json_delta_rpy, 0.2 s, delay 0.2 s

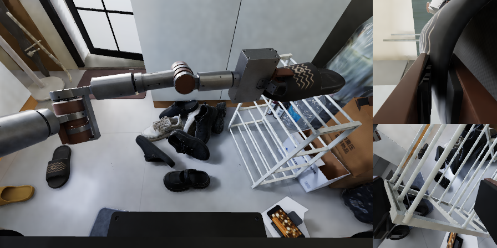R 566 -601 558, 9 89 -44, 61 -40 -69, 66. L 554 -273 673, 17 -98 -5, -1 5 -100, 9. Base. Camera 153 -1 990, 59 1 -81, 0 -100 0

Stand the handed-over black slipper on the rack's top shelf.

{"right": {"position": {"x": -3.6, "y": 18.8, "z": 20.2}, "rotation": {"roll": 8.2, "pitch": 9.0, "yaw": -5.5}, "grip": 0.92}, "left": {"grip": 0.00}}
